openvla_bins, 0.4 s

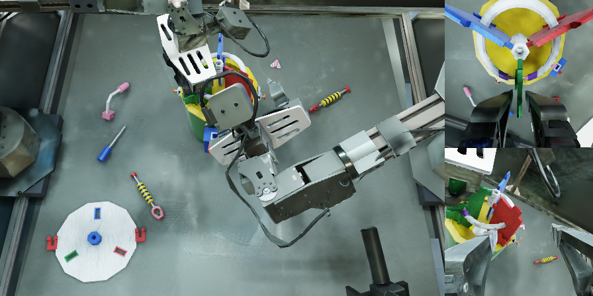R 49 -87 691, -8 -72 69, 85 -41 -32, 63. L -66 -116 774, 1 45 90, 44 80 -41, 17. Camera 836, -1 -44 -90

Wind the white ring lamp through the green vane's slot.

128 128 128 128 128 128 255 128 128 129 128 128 128 74
